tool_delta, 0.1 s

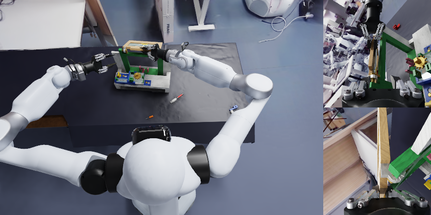R -128 906 675, -83 32 46, -6 77 -64, 12. L -269 880 592, 71 40 57, 3 80 -60, 45. Camera 1167, -1 94 34, 100 1 0

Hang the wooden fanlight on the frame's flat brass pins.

R501501501497501506488 L500500500500500500501
